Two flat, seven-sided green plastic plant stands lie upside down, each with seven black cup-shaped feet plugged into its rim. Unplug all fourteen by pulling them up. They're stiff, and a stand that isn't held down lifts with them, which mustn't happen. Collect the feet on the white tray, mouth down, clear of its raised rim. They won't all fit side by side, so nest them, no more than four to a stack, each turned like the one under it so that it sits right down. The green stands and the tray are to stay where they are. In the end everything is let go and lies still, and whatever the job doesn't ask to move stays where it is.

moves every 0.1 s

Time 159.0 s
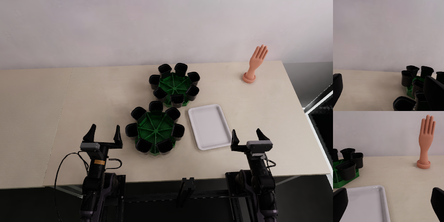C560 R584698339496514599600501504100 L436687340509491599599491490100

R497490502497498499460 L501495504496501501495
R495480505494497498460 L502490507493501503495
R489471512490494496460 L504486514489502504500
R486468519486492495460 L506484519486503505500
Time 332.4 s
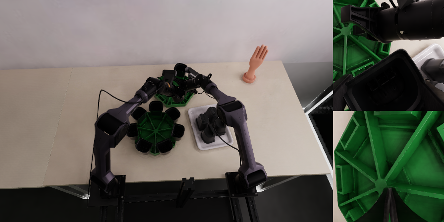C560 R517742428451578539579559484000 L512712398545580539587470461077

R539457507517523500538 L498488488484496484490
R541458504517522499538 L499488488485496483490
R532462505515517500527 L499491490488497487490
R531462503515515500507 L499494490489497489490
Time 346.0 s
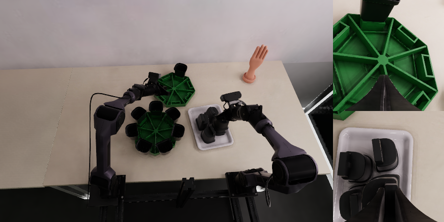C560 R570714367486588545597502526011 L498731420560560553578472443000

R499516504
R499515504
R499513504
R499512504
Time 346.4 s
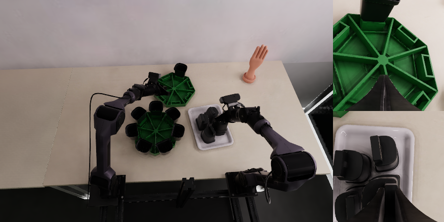C560 R570718368486588545597502526011 L498731420560560553578472443000

R499509503
R499509503
R499510503
R499509503
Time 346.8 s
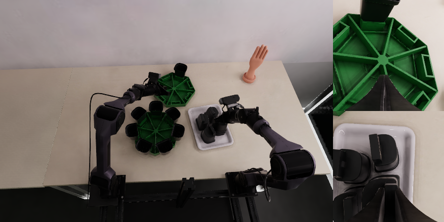C560 R570720368486588545597502526011 L498731420560560553578472443000

R499506503
R499504502
R499504502
R499504502
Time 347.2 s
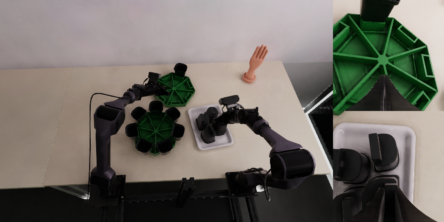C560 R570721368486588545597502526011 L498731420560560553578472443000

R499503502
R499502502
R499501501
hold
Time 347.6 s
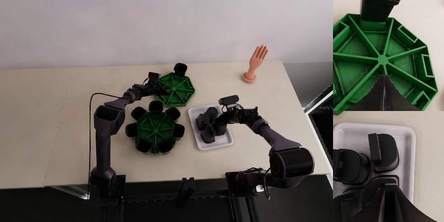C560 R570722368486588545596502526011 L498731420560560553578472443000

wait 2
R499500500499501500490
R498501499499503500490
R497500499500505500490
R496500499500506500490
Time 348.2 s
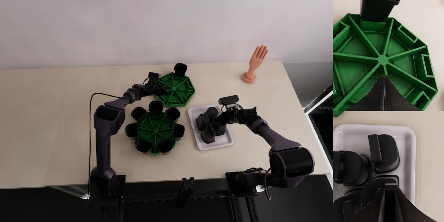C560 R569722368487588546597502523011 L498731420560560553578472443000

R498500499500505500490
hold
hold
hold
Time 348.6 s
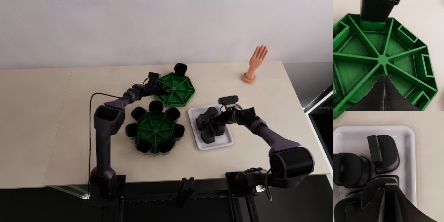C560 R569722368488588546598503520011 L498731420560560553578472443000

hold
R500500499500500499520
R500500499500500500520 L501500499
R501493497500500500515
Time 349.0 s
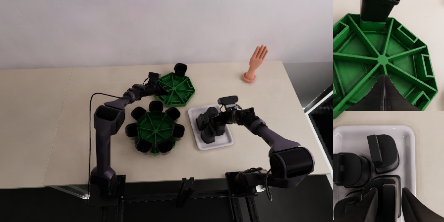C560 R569722368489588546598502519029 L498731420560560553577472443000

R502485496
R502471493
R502459492
R502460493
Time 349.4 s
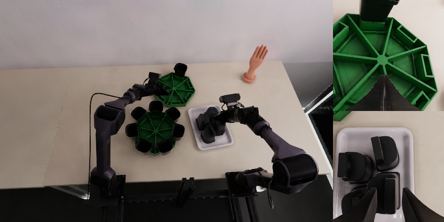C560 R569714366489588546598502520030 L498731420560560553577472443000

R498470509501500499500
R494479525501500498500
R491483536502501497500
R488490539502501496540
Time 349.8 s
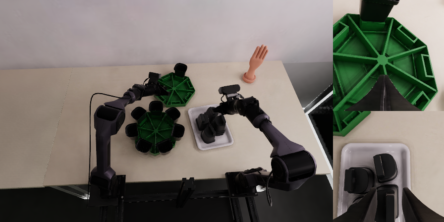C560 R567706374491587548598500520037 L498731420560560553578472443000

R486494540502501497540
R485497541502501497540
R490498528502501498536
R489498529503501498523
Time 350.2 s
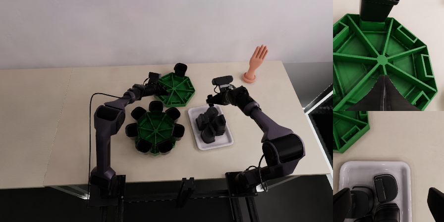C560 R563707385494587549598496519095 L498731420560560553578472443000

R486498533504501498508
R483497541505502499500
R487497530505501499500
R487498530505501500500
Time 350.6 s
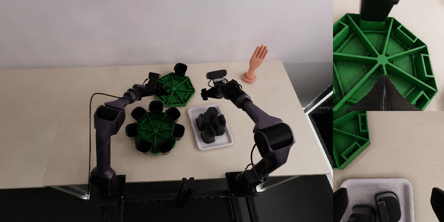C560 R558707396496585552598493517099 L498731420560560553578472443000

R485498534506501500500
R481499540507501500500
R486498530505501499500
R486498530505501500500
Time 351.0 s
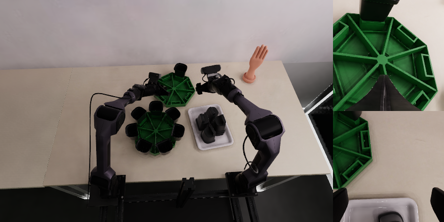C560 R553709406498582557598492516099 L498731420560560553578472443000

R484498533506501500500
R481499539508502500500
R486499528506501500500
R485498529507501501500
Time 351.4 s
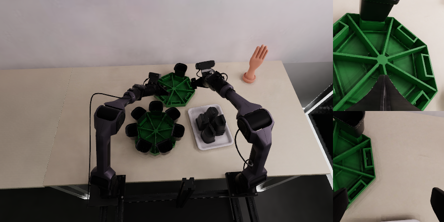C560 R548710416499579561599490514099 L498731420560560553578472443000

R483498533508501501500
R480498540509502502500
R485497528507501502500
R485498528508501502500
